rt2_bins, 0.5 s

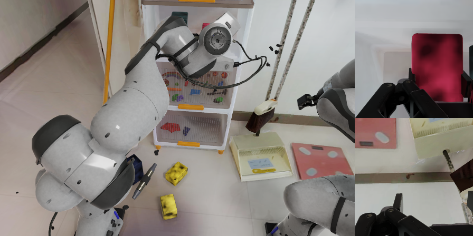R 350 -432 408, 50 1 -87, -1 100 0, 89. L 469 -13 627, 93 1 -37, -1 100 1, 60. Camera -424 30 1002, 74 7 -66, 9 -100 1

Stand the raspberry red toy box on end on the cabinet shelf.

0 128 128 128 128 128 128 0 128 128 128 128 128 128 199
